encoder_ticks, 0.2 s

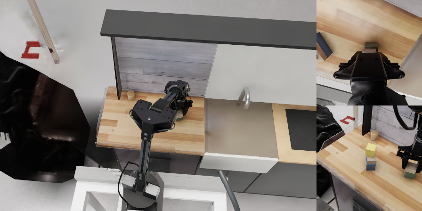R joints -18 20 19 -1 56 -37, 302 -106 48, -5 1 -100, 32 -95 -3, 28. Camera -239 -61 995, 51 3 -86, 6 -100 0
1847,2280,2260,2039,2684,1627,28

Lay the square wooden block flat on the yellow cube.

1879,2194,2272,2040,2741,1653,18
